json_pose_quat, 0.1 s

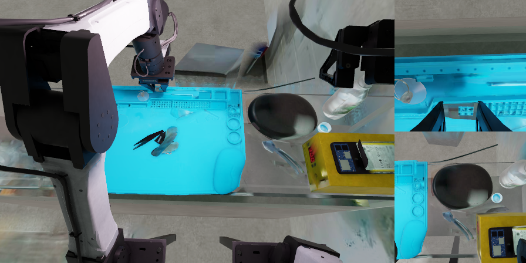R 275 -225 303, 46 1 -89, -1 -100 -2, 98. L 425 122 49, 2 0 -100, -2 -100 0, 28. Camera 64 5 550, 41 1 -91, 3 -100 0
{"right": {"position": [0.275, -0.225, 0.303], "rotation": [0.009, -0.971, 0.009, -0.238], "gripper": 0.098}, "left": {"position": [0.425, 0.122, 0.049], "rotation": [0.001, -1.000, 0.010, -0.010], "gripper": 0.028}}

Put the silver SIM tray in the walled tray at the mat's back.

{"left": {"position": [0.426, 0.126, 0.029], "rotation": [0.001, -1.000, 0.001, 0.003], "gripper": 0.021}}
